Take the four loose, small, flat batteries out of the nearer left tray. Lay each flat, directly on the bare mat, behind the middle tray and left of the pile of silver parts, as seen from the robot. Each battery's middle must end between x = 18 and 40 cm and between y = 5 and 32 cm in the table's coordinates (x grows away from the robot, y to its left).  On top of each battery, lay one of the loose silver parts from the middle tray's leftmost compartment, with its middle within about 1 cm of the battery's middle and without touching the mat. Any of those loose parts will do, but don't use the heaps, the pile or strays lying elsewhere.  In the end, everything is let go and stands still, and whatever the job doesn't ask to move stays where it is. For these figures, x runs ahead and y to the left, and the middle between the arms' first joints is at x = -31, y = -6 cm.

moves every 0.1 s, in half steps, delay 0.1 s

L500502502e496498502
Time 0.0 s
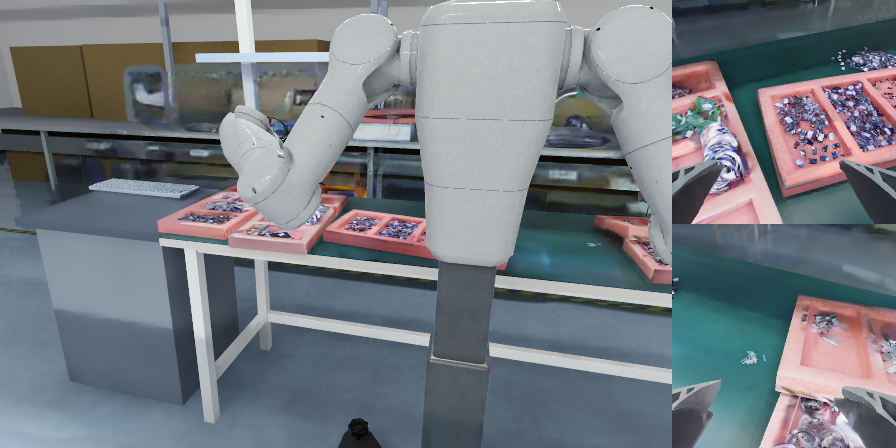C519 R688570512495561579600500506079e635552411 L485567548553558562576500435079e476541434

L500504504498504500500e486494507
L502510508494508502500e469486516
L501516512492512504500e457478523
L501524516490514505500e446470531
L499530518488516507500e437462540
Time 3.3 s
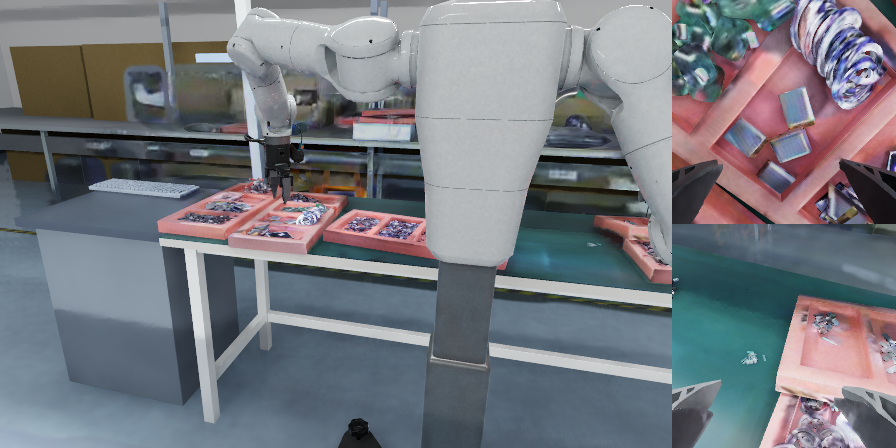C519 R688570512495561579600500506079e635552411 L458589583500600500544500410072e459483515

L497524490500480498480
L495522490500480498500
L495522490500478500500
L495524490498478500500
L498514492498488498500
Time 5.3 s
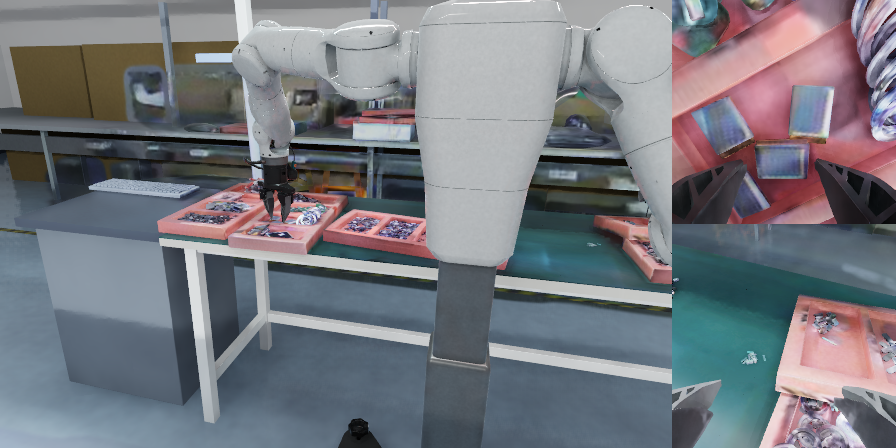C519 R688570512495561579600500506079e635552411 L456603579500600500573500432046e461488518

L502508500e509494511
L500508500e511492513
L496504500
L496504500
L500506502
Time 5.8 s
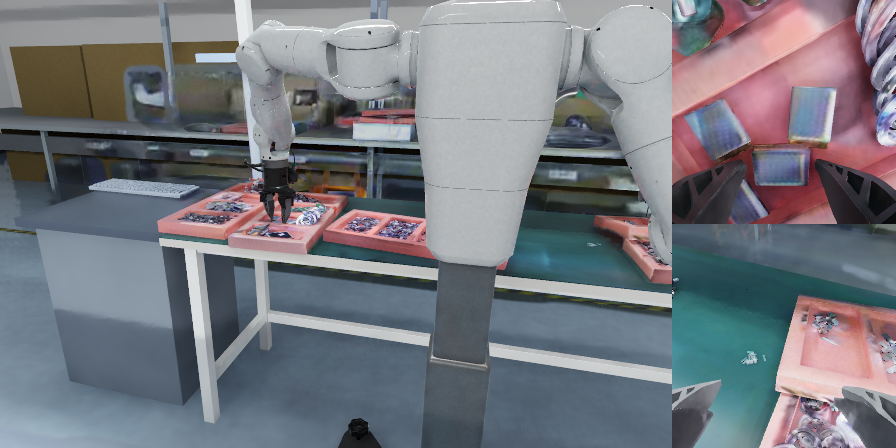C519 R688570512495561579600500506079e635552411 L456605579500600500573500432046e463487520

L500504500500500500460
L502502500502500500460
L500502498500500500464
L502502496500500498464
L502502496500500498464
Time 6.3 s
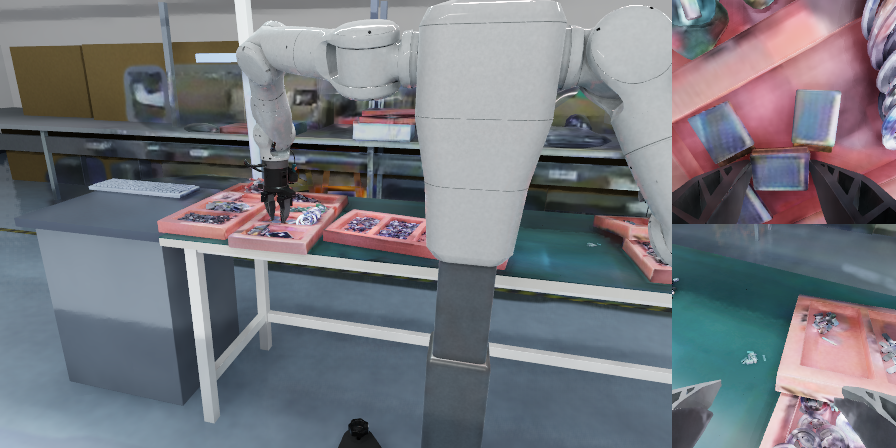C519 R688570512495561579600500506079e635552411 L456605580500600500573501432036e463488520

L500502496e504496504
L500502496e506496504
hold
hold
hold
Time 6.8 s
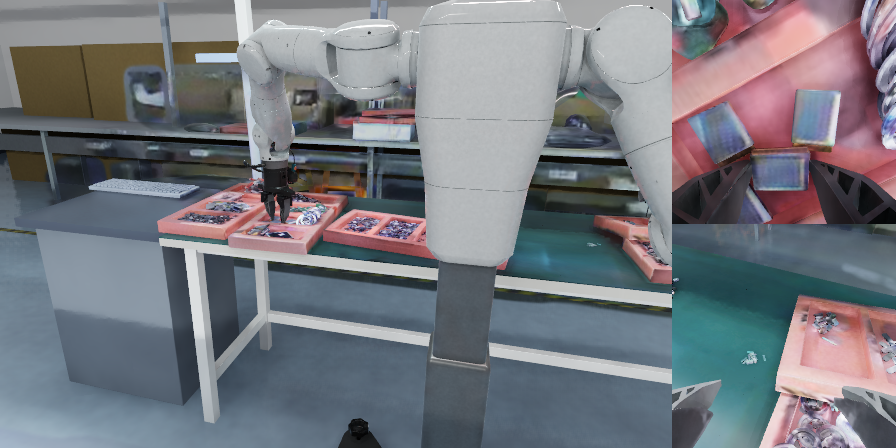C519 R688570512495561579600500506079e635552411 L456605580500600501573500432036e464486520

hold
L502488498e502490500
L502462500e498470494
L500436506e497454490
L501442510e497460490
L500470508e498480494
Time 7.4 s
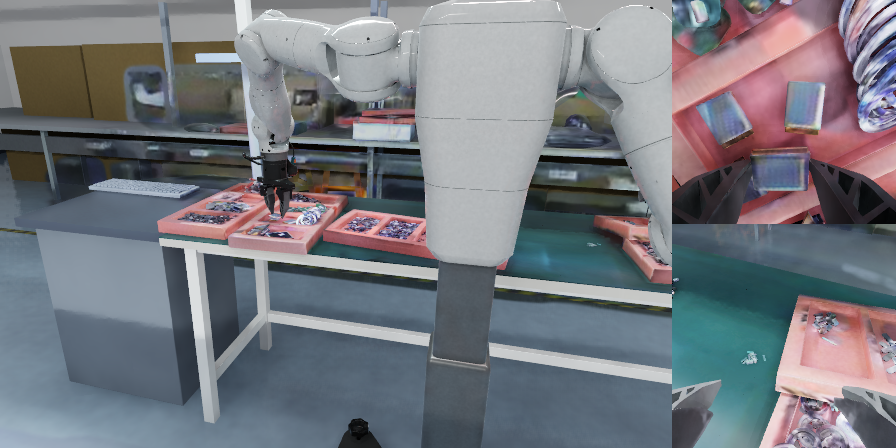C519 R688570512495561579600500506079e635552411 L456598578500600500573499432036e463482519

L500490506
L500494504
L500494506
L500494506
L500496506
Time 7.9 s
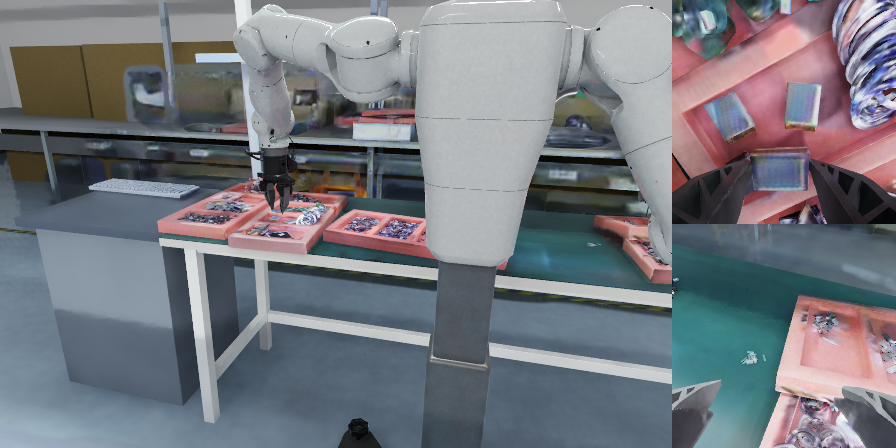C519 R688570512495561579600500506079e635552411 L457596578501600500573500432036e463480518

L500496506
L500496504
hold
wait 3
L502500504e504500504
L511496517502500502490e511496511
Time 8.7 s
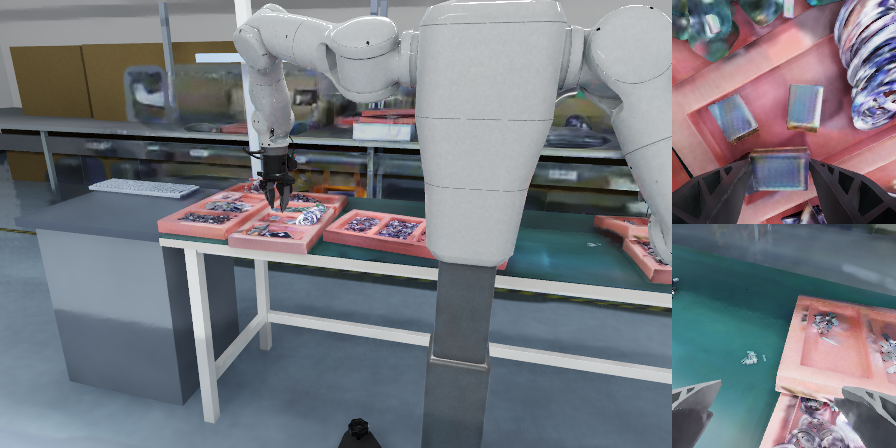C519 R688570512495561579600500506079e635552411 L457595579500600500573500432036e463479519

L524492532504498502490e521494519
L541488547508496500490e530490526
L555486557510494503490e540488532
L566484562510494503490e550488537
L582486565508494500490e558490540
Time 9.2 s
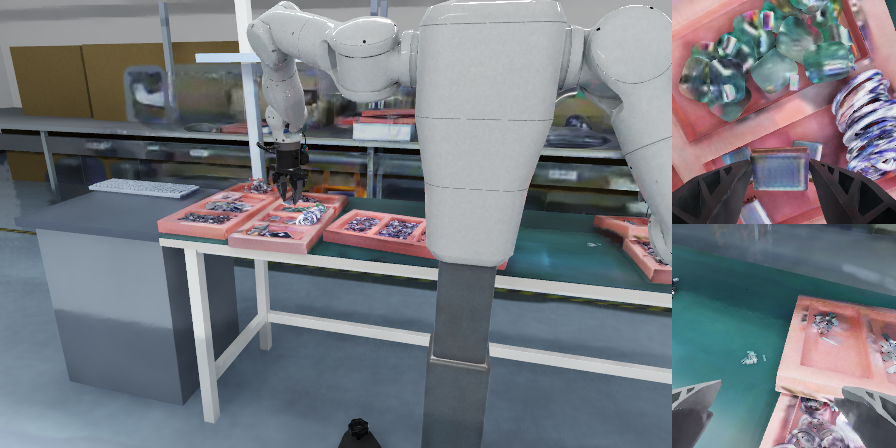C519 R688570512495561579600500506079e635552411 L467592590499600507576505435036e471477524

L596490564508494502490e566494542
L613494559508494500490e574496541
L627500548506494498490e580498539
L634506536504492500490e586502535
L643514521502494500490e590506532
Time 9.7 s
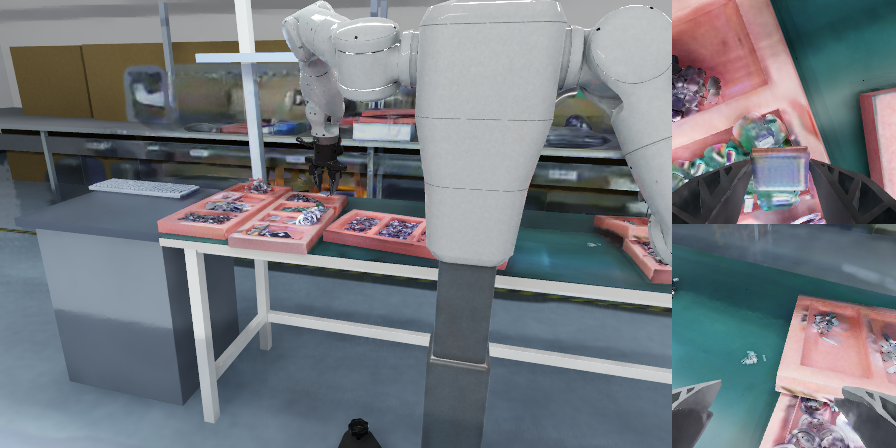C519 R688570512495561579600500506079e635552411 L495590605499599514581509442036e489476534

L646520507500496498490e591510526
L645524491496494498490e589516519
L642528477494496498490e587518513
L638532464492498498490e584520507
L625532453490496499490e576522503
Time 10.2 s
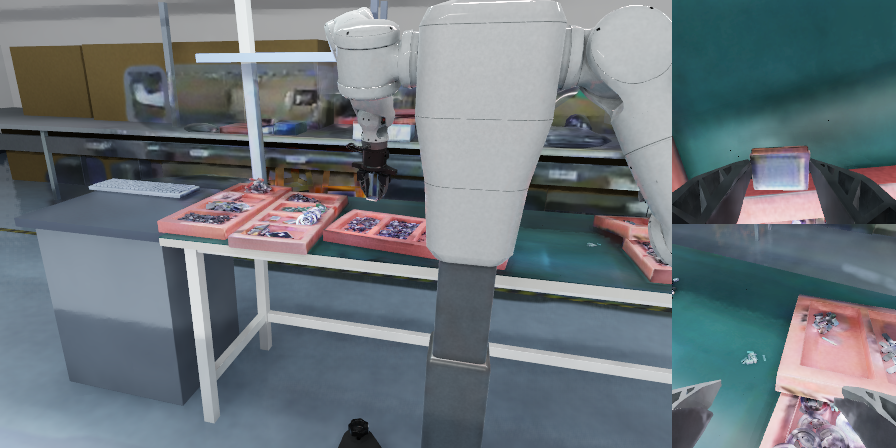C519 R688570512495561579600500506079e635552411 L533595604501599512585506447036e512478540

L613530451490498499490e566520500
L597526450492500500490e558518496
L577522455492500500490e546514495
L554518463492500500490e532512496
L531512478e518508497
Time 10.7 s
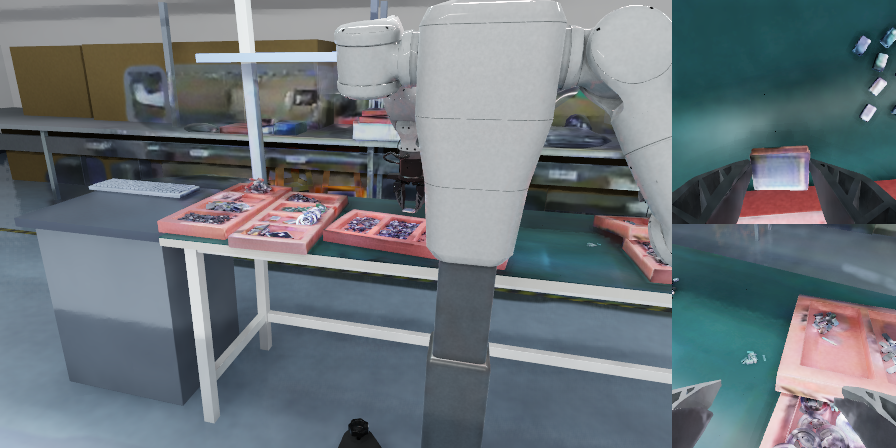C519 R688570512495561579600500506079e635552411 L558601593502600504586501449036e527482540

L511506491e506502498
L502502496
hold
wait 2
L500514498
L500524500
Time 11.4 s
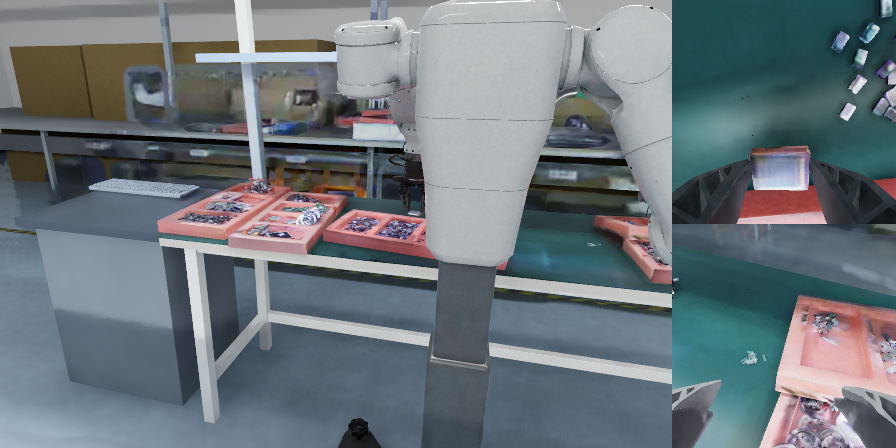C519 R688570512495561579600500506079e635552411 L561602591502600503586500449036e529484539

L500530498
L500526500
L500522500
L500518502
L500516500
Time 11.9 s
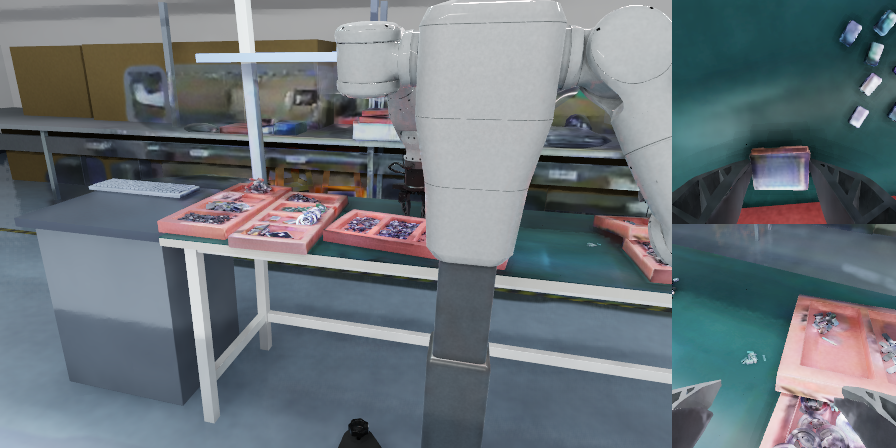C519 R688570512495561579600500506079e635552411 L561608591502600503586500449036e530488539

L500508500500500500514e512504497
L500504500500500500509e510498497
L498500502500500500507
hold
hold
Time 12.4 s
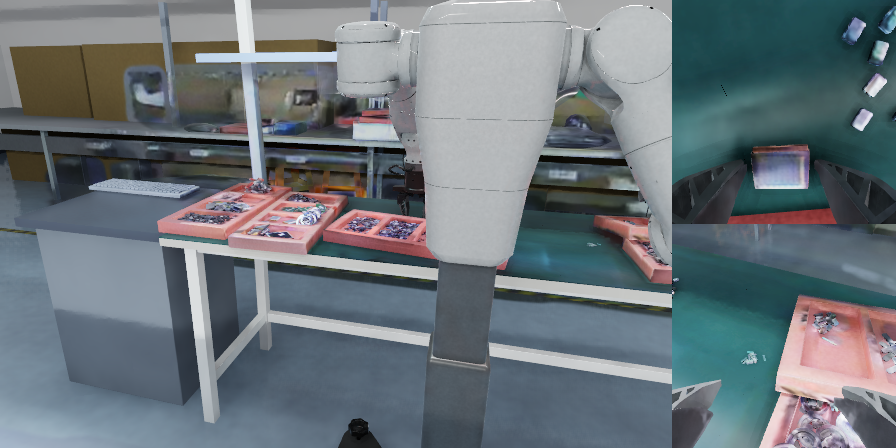C519 R688570512495561579600500506079e635552411 L561609591502600503586500449045e532489539

hold
L498490500
L498478500
L498472502
L498470502502500500493
L500470500500500500493
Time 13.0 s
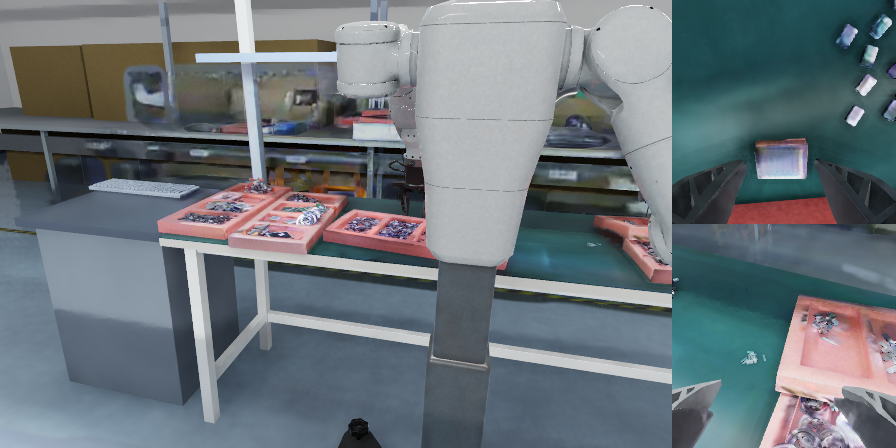C519 R688570512495561579600500506079e635552411 L561606591502600503586500449044e531486539

L500472500
L500486500
L502496498
hold
hold
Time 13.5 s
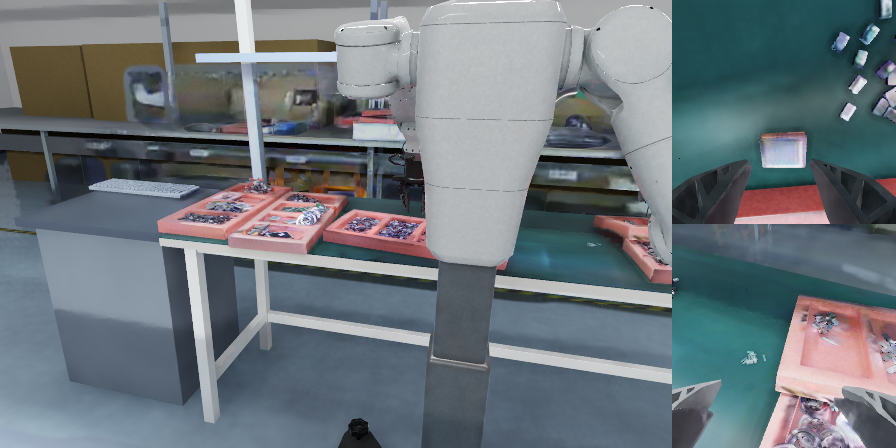C519 R688570512495561579600500506079e635552411 L561602591502600503586500449039e529482539

L485496509500498500500e492498502
L444490535504494498500e468496506
L382480565506488498500e433492510
L321472579508484500500e403492510
L275468573508480500500e382492503
L245470547504476500500e370494492
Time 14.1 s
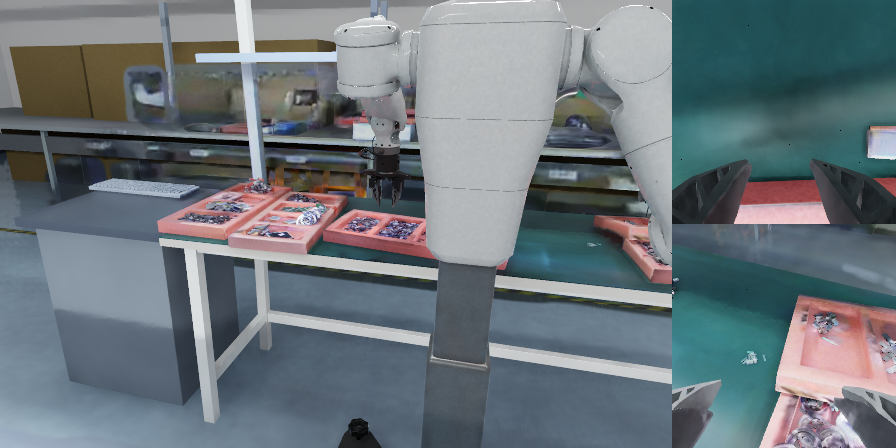C519 R688570512495561579600500506079e635552411 L533598603502600506590501455039e515482540

L229476512500476502500e367500480
L233484474496476502500e372504468
L257492441492476502500e384506461
L298498426492478502500e404508458
L352500431492482500500e428506464
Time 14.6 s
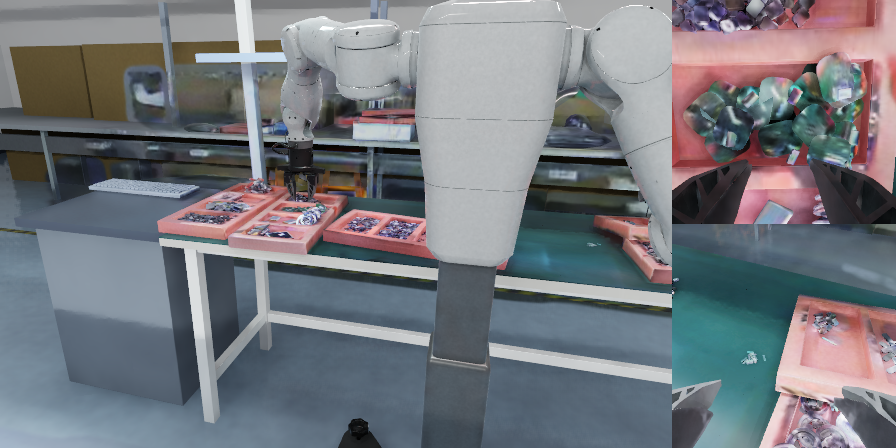C519 R688570512495561579600500506079e635552411 L469594598500600503596501474039e485482534

L413500455496490500500e457506475
L467498484e485502491
L496498498
hold
hold
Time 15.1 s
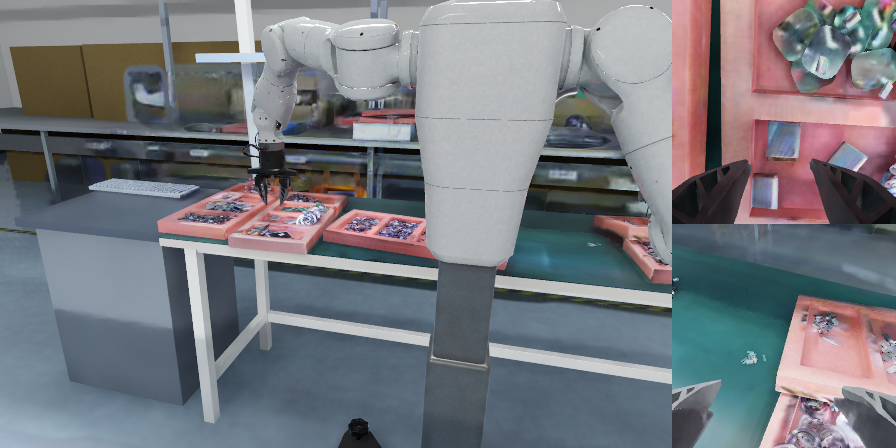C519 R688570512495561579600500506079e635552411 L453594590500600500598501480039e476483529

hold
L502508500500504500500
L502516500500508500500
L502520498498508500500
L502518500498506500500
L500516500500506500500
L500514500500506500500
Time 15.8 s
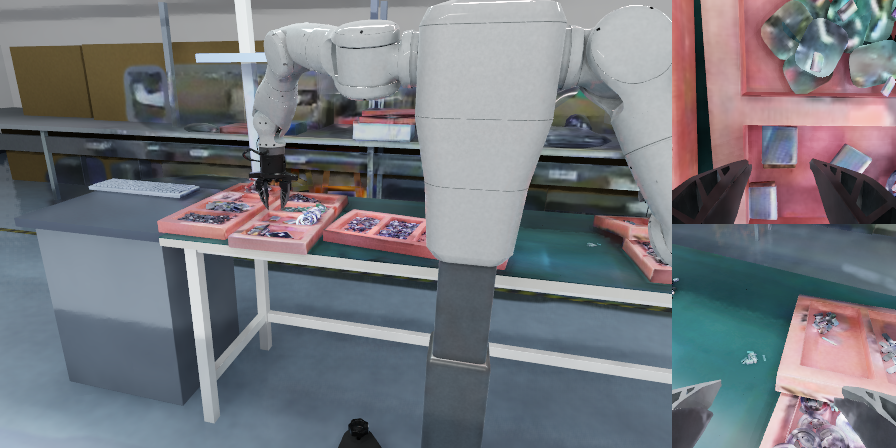C519 R688570512495561579600500506079e635552411 L453598590500600500597500475039e477486530

L500512500
L500512500
L500512500
L500510502
L500508502
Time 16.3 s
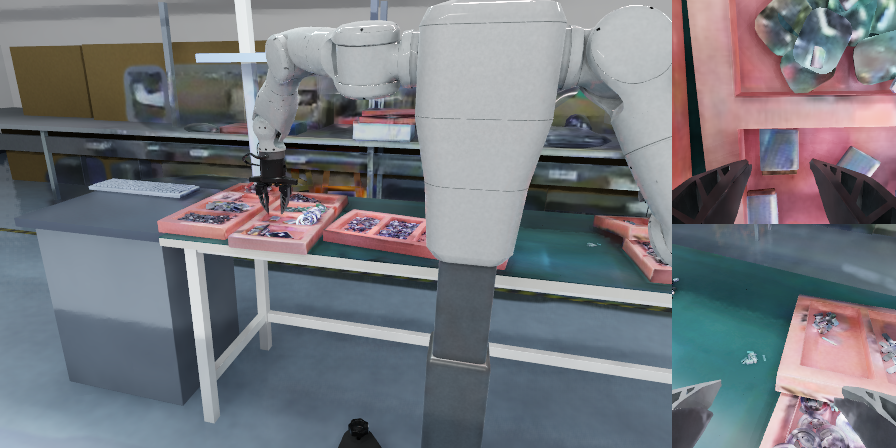C519 R688570512495561579600500506079e635552411 L453601589500600500596500473039e477488531

L502508502
L500508502
L500508502
L500508502
L502508502
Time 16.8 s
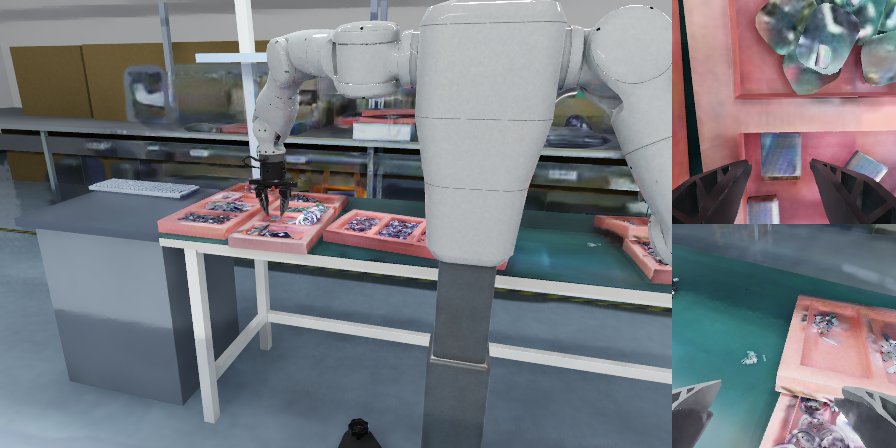C519 R688570512495561579600500506079e635552411 L453603589500600500596500473039e478490531

L502508502
L502510500
L502506500
L500506502
L500508502
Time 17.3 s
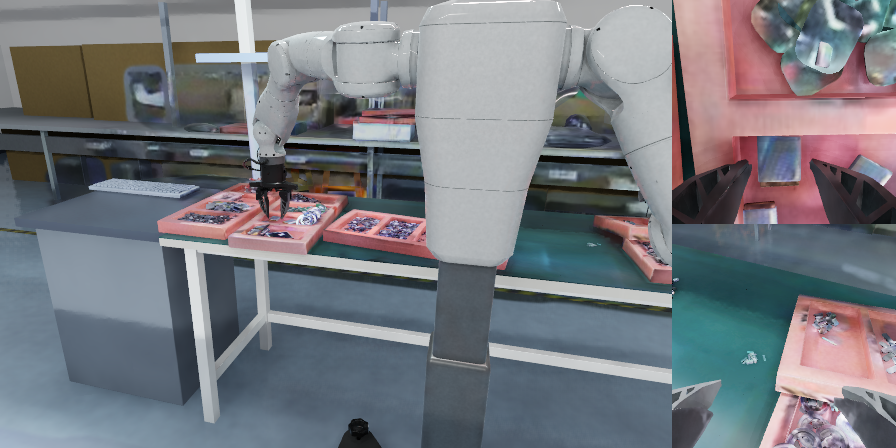C519 R688570512495561579600500506079e635552411 L453605589500600500596500473039e478491532

L500506500500500500461
L502502502500500500461
L500502500500500502476e510498505
L500502500500500500476
L498502498500502502476
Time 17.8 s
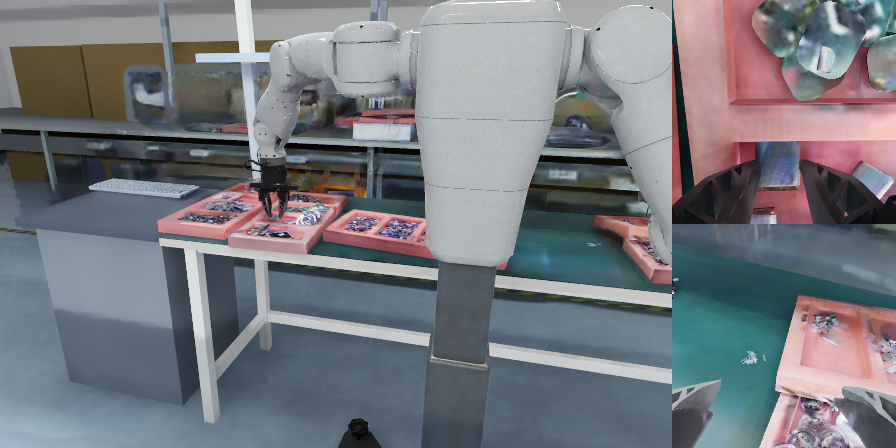C519 R688570512495561579600500506079e635552411 L454605590500600500596500473024e479492532

hold
hold
hold
hold
L502484500e500486500
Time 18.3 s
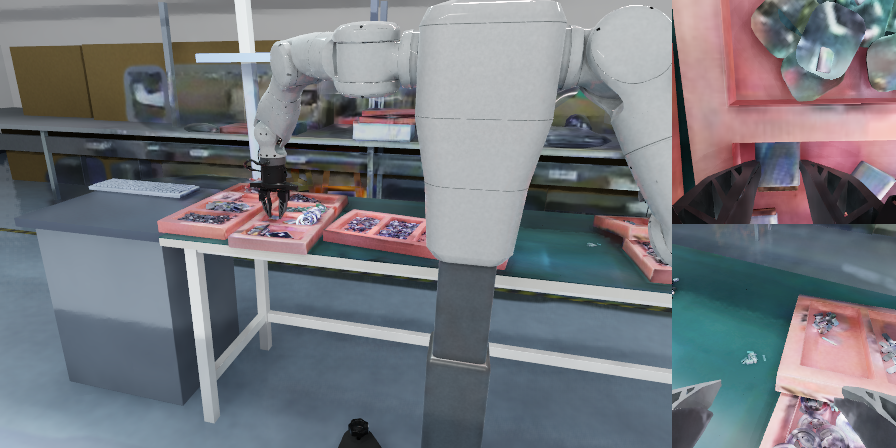C519 R688570512495561579600500506079e635552411 L453605590500600500596500473024e479491532

L502448500e500454498
L500416504e498428492
L500424506e498438492
L500462504e500470496
L500488502
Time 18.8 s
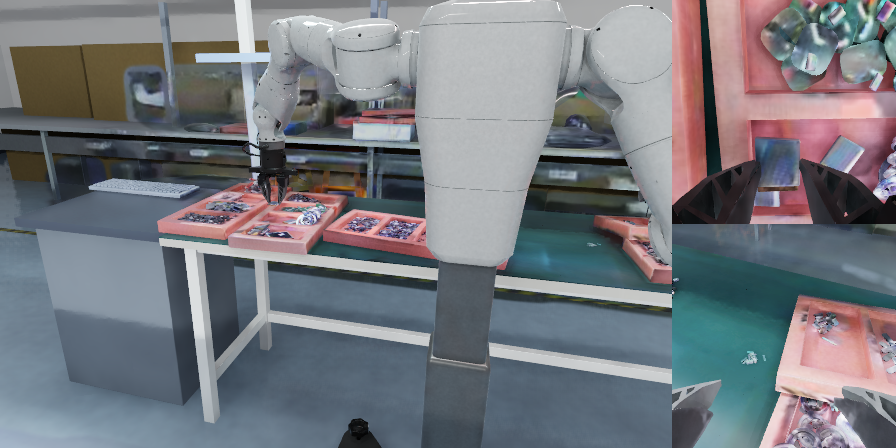C519 R688570512495561579600500506079e635552411 L453593590500600500596500473024e479481531

hold
L502496504
L502496504
L502496504
L502498502
hold
